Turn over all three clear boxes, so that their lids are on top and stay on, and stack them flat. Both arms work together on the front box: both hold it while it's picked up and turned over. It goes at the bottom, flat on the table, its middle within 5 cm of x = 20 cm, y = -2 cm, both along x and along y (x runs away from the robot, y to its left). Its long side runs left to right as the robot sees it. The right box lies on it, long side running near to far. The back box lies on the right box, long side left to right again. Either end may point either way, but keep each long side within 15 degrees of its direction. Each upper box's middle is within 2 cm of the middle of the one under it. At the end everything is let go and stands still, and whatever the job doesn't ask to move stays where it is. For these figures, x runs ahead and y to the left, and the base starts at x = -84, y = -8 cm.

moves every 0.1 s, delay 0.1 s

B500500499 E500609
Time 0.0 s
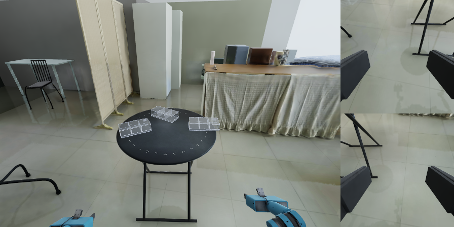C528 R607696389501565576600501498073e611659257 L393710372497566575600501503072e392663239 E500534

R499498502 L502499501 E500609
R499497502 L502499501 E500567
E500517
hold
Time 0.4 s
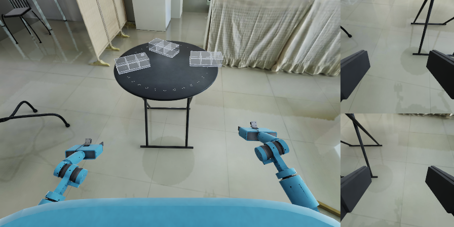C549 R606688388501566575600501497073e610650256 L392702372498566575600501502072e390654239 E500550

R500492501e499493500 L501493501e500493500
R500485501e500486500 L500486501e500486500
R500482500e500482500 L500482500e500482500
R500481500e500482500 L500481500e500482500
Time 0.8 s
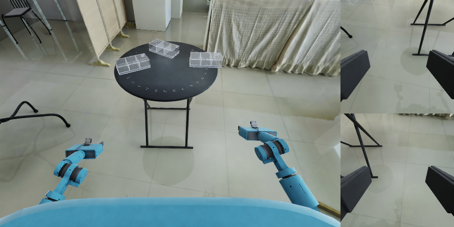C548 R603682389501566576600501498073e608645257 L390696372497566575600501503072e388649239 E500550

R500481500e499482500 L500481500e500482500
R500481501e499482501 L500482501e501482500
R499481501e500482501 L501482501e501482500
R499481500e500482500 L501481500e500482500
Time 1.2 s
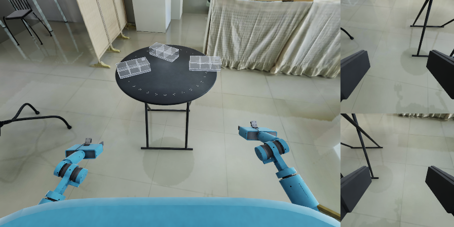C548 R610689389502566576600501497073e614652258 L396703374498566575600501502072e394656241 E500550

R500482500e500482500 L500482500e500482500
R500482500e500482500 L500482500e500482500
R500481500e499482500 L500482500e500482500
R500481501e499482501 L500482501e500482500
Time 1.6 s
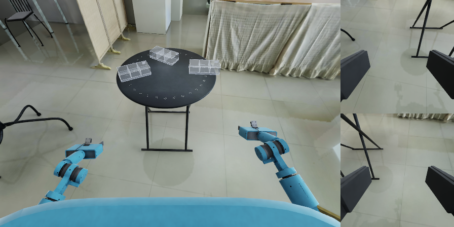C549 R603686389501566576600501498073e608649257 L390701372497566575600501503072e388653239 E500550

R500481501e500482501 L500481501e500482501
R500481501e500482500 L501481500e500482500
R499481500e500482500 L501482500e500482500
R500481500e500482500 L500482500e501482500
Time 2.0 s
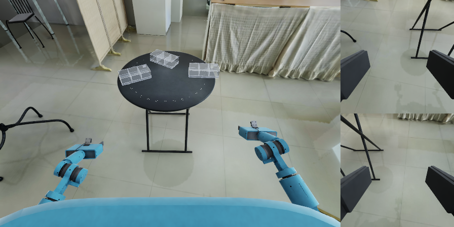C548 R607685389501566576600501498073e612648257 L393699371497566575600501503072e392652238 E500550

R500482500e499482500 L500481500e501482500
R499481501e499482500 L500481501e500481500
R500488501e500488500 L500489501e500489501
R500495500e500496500 L500496500e500496500
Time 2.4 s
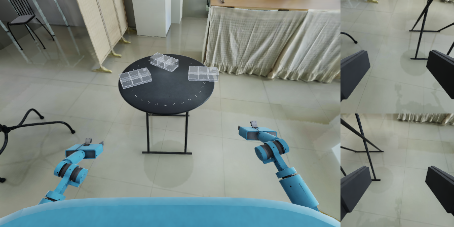C549 R605687384502566576600501496073e607651252 L391702370498566575600501502072e387655237 E500550

Re500500500 Le500499500
Re500500500 Le500500500
Re499499501 Le500500500
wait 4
R499499501500500500460 L501499500500500500469
R498499501500500500460 L501498500500500500469
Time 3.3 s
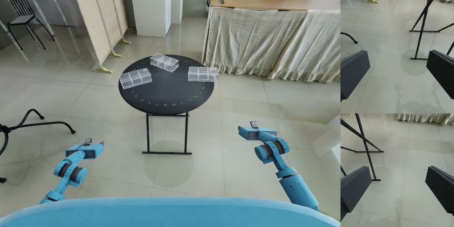C549 R604688384502565576600501496060e609651252 L391702370498566575600501501061e387655237 E500550

R489493501500499506469e519495504 L506491498498500494481
R480487502499498511485e527492507 L512485497497500489494
R480485501498496515494 L514482498495499484500
R477484500498495520500 L515483498493499480500
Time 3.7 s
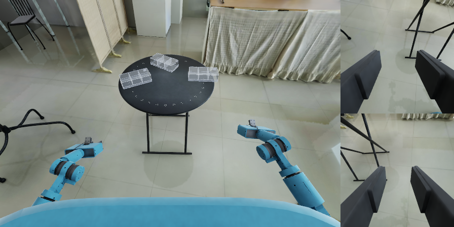C549 R596684384489566574599517500031e616649254 L395699368509570571599485503042e383654239 E500550

R479485499497495521500e535487507 L513483500492499480500
R481487499496495520500e540484509 L511485500491498481500
R484488498496495517500 L512484501491497481500
R482487499495495517500 L513484501490497482500
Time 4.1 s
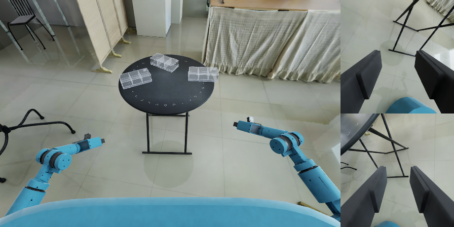C549 R587679383464563569588546505030e627644258 L402693367529574561590457510042e376652246 E500550

R479486498493495517500e523484515 L514484501489497483500
R478485498493496517500e523483516 L515483501488496483500
R474485497491496516500 L517482500485494482500
R470484496488496516500 L520480500483493482500
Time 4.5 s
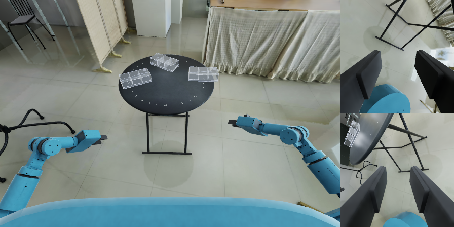C549 R576673382443558559573568503030e633639264 L409687366545575549574438527042e374649257 E500550

R463481496485498514500 L523477500481491482500
R459479496483499513500 L526476500479489482500
R456479495482501510500e486491528 L526476500478487484500
R456481495481503507500 L525476500477485487500
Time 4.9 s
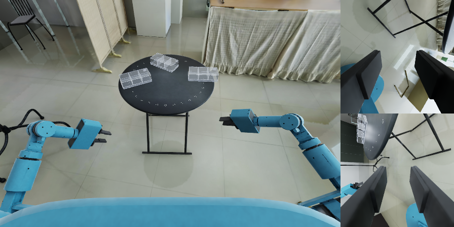C549 R560666379432559543558580483030e628636275 L418678365557575533550436559042e379646269 E500550

R457483495481505503500 L524477499478484489500
R457485495480508500500 L523479498480484491500
R458487495480510498500 L522482496480482493500
R459489496480511496500 L520483496480481494500
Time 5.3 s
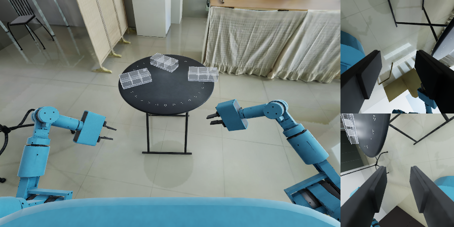C549 R542661377435569531552570452030e618632287 L427670364560577523522457588042e390643278 E500550

R460491497479514494500 L518484495481480495500
R460492497479516493500 L517485494481478496500
R457495497479517493500 L516486492482478496500
R455497497480518492500 L514487490482478497500
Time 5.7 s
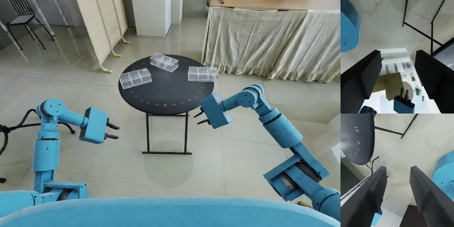C549 R526659375449584520541544420030e600624300 L434665361557580520488484598042e402642282 E500550

R456501498486514493500e447478518 L510490488487483498500e514499499
R458504499490510495500 L508492487492489498500e503503494
R470505499494505498500 L502498488496494499500
R481503501 L501499492
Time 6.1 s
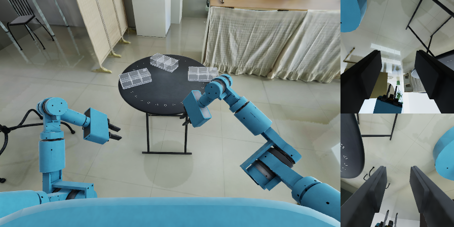C549 R509660374458590512531527409030e583617306 L436661356555581520468498595042e408642281 E500550

R493503501 L501499496
R498500500 Le492500500
Le492500501
L498500499
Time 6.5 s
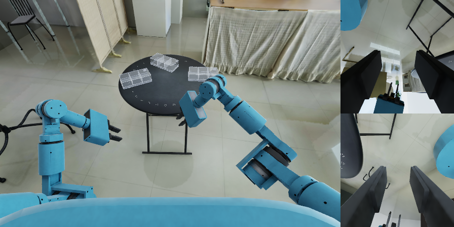C549 R508662375458590512530526408030e580616307 L437661355556581520468499595042e407642280 E500550

hold
B505501500
B510502501
B515502501
B518503502
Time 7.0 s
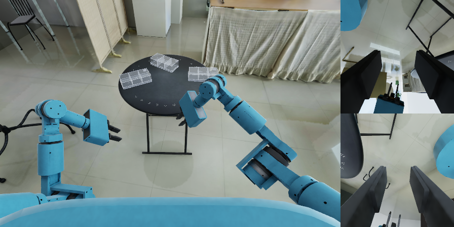C549 R508662376458590512530526408030e580616308 L437661356556581520468498595042e407643281 E500550

B519503502
B519504502
B519504502
B519504502
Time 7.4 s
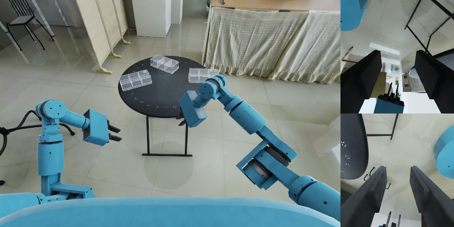C549 R512662378458590512531526409030e585617311 L441662358555581521467498594042e411643283 E500550

B519504502
B519504502
B519504502
B519504502
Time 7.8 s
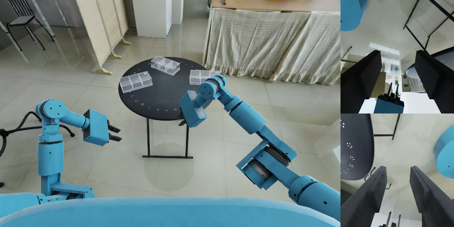C549 R514662378458590512531526409030e587617310 L443662357555581521467498595042e413643282 E500550

B520504502
B520504503
B520504503
B519503502
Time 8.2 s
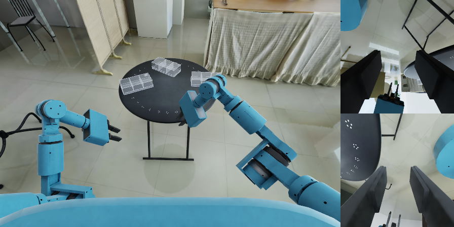C548 R512659381458590512531526409030e585614313 L441659361555581520468498595042e412640285 E500550

B519503502
B519503502
B519504502
B519504503
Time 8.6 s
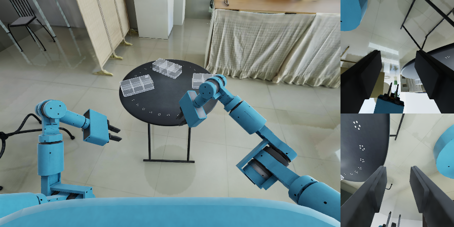C549 R509659376458590512531526409030e582614309 L438658355555581521467498594042e408640280 E500550

B519504503
B519504502
B519504502
B519504502
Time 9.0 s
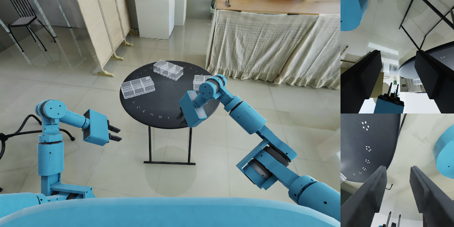C550 R510664374458590512530526408030e582619306 L439664355556581520468498595042e408645280 E500550

B519504502
B519504503
B519504503
B520504503
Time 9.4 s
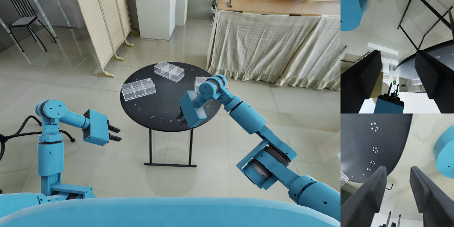C549 R511662377458590512531526409030e583617310 L440661357555581520468498595042e410643282 E500550

B520504502
B520504502
B519504502
B519503502
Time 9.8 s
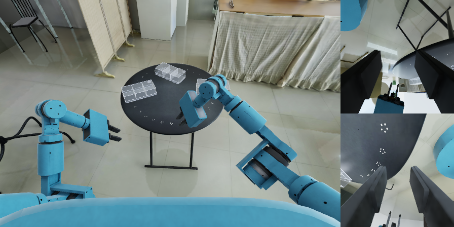C549 R511661376458590512530526408030e583616307 L439661356556581520468498595042e409642281 E500550

B519503503
B519503503
B519504503
B519504502
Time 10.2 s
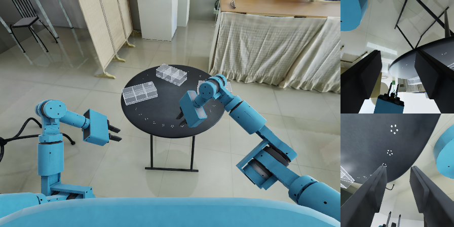C549 R510666380458590512531526409030e582621312 L439666360556581520468498595042e409647285 E500550

B519504502
B519504502
B519504503
B519504502
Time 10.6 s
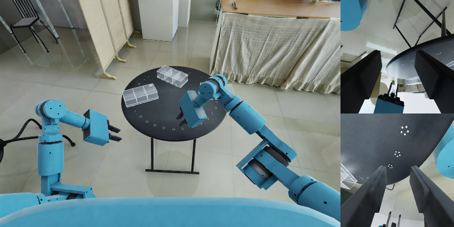C549 R510661377458590512531526409030e583616310 L439661357555581521467498594042e410642281 E500550

B519504502
B519504503
B519504503
B519504503
